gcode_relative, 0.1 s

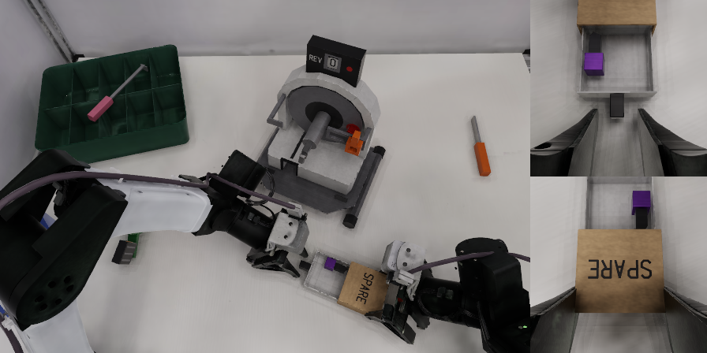R 163 -140 22, 31 79 -54, 93 -37 0, 72. L 214 -9 23, -33 -82 -46, -93 37 1, 34. Camera -3 6 703, 50 7 -86, 4 -100 -5

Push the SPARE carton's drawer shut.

T1 G91 G1 X0.0 Y0.0 Z0.0 A0.0 B0.0 C0.0 S60.3
T2 G91 G1 X0.1 Y-0.3 Z0.3 A-0.1 B0.0 C-0.1 S34.1
